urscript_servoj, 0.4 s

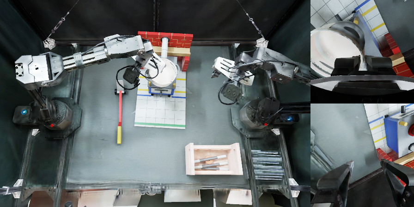R joints -23 -34 28 0 79 -90, 93 -246 245, 11 24 -96, 36 89 27, 51. L joints 17 14 -16 10 80 141, 174 17 220, 22 -16 -96, 59 81 0, 5. Camera -256 16 965, 33 -1 -95, -1 -100 1
servoj([-0.3975, -0.5979, 0.4967, 0.0036, 1.3847, -1.5658]) # right
rq_move(48) # right
servoj([0.2910, 0.2393, -0.2785, 0.1678, 1.3917, 2.4632]) # left
rq_move(233) # left

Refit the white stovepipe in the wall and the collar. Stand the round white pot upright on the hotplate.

servoj([-0.3972, -0.5747, 0.5017, 0.0115, 1.3870, -1.5652]) # right
rq_move(45) # right
servoj([0.2955, 0.2456, -0.2416, 0.1644, 1.3362, 2.4859]) # left
rq_move(255) # left
